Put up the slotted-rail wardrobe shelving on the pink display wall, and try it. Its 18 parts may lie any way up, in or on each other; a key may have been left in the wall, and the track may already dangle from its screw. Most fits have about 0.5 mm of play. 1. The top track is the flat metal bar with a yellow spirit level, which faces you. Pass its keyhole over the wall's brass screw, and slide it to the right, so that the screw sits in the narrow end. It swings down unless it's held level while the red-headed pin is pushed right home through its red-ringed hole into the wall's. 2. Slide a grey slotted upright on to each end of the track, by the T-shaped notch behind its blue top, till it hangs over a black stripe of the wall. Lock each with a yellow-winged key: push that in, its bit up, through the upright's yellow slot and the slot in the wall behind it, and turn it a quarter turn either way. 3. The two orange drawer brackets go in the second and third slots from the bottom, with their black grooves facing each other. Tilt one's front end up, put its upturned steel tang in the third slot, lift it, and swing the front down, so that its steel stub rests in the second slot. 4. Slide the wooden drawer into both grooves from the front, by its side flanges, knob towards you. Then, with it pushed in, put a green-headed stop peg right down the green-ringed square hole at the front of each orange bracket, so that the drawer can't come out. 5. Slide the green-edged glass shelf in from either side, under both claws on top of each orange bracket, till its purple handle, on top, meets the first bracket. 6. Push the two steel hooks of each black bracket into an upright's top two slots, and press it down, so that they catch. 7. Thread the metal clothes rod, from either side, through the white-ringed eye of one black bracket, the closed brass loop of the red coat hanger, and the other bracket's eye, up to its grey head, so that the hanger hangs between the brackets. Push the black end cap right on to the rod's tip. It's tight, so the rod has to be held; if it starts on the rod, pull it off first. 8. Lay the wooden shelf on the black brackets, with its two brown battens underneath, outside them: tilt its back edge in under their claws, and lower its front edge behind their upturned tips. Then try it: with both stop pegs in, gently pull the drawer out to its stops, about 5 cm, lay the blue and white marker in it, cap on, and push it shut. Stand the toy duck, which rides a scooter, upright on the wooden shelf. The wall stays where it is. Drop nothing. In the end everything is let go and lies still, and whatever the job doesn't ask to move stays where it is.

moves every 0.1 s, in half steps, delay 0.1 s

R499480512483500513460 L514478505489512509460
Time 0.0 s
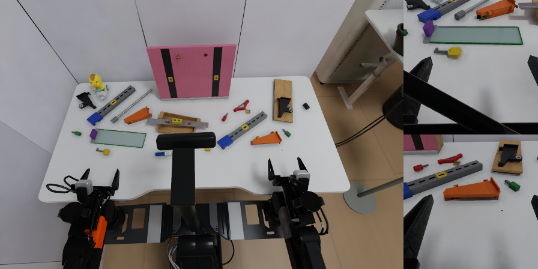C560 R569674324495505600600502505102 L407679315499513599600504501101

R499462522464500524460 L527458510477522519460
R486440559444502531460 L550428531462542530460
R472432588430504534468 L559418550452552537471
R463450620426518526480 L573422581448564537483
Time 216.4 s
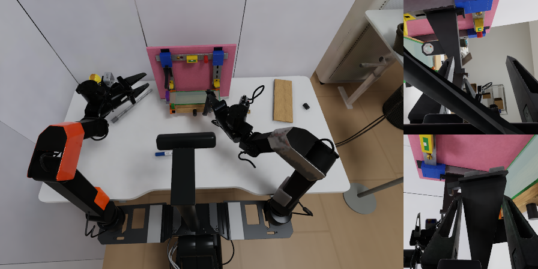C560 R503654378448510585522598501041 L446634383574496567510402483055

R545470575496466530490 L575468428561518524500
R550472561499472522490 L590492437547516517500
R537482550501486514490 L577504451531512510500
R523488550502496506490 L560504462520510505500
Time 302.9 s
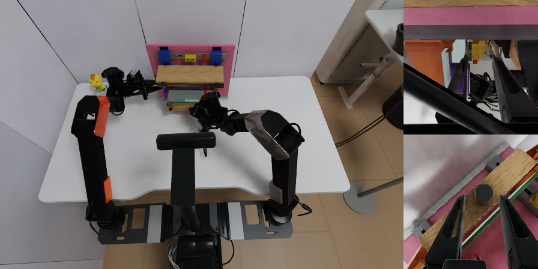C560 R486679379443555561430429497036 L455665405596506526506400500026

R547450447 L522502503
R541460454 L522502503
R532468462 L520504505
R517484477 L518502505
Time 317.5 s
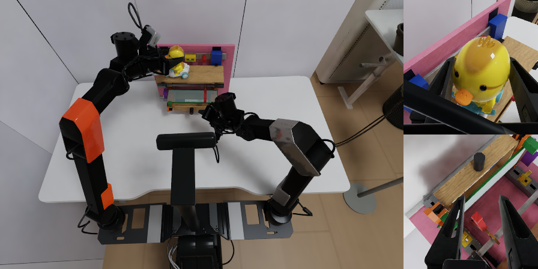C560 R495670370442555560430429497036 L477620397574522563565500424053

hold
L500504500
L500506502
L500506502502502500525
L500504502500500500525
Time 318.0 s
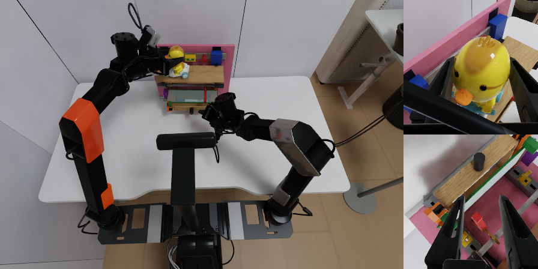C560 R495670370442555560430429497036 L477620397574521563565501424056

L498504500498500502518
L498506500
L500506502
L500506502
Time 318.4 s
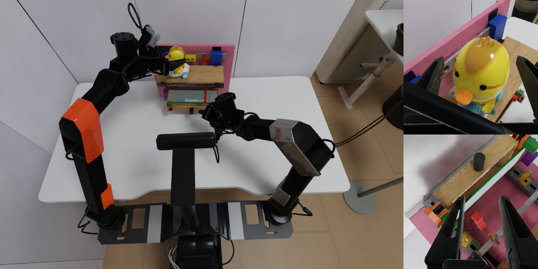C560 R495670370442555560430429497036 L477620397575521563564501424076

L500504502
L481500485
L464494470
L445480453
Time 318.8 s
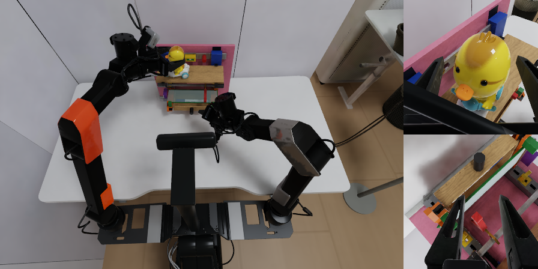C560 R495670370442555560430429497036 L476621396575523563564500423076

L437462444
L428454437506498498500
L424452435
L435460446
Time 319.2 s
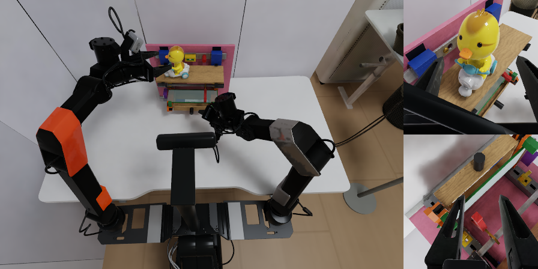C560 R495670370442555560430429497036 L463617385575522562564501423076

L449466457
L472480474
L489492489
hold
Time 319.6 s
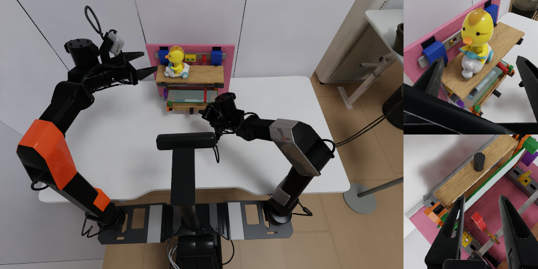C560 R495670370442555560430429497036 L457612379574521564565502424076

hold
hold
hold
hold
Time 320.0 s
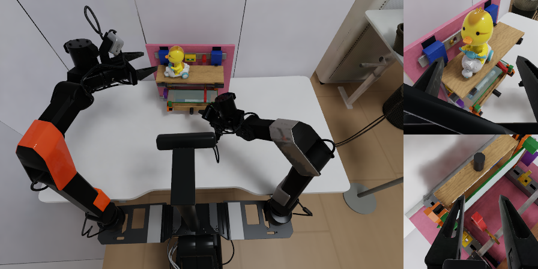C560 R495670370442555560430429497036 L457612379574521564565502424076

hold
hold
hold
hold
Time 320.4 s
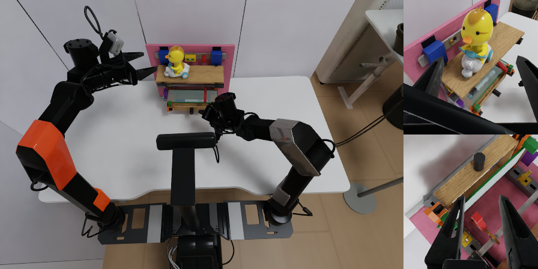C560 R495670370442555560430429497036 L457612379574521564565502424076

hold
hold
hold
hold
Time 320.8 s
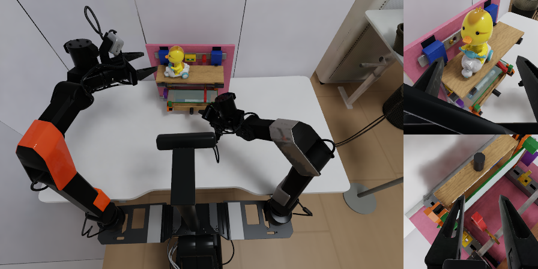C560 R495670370442555560430429497036 L457612379574521564565502424076

done
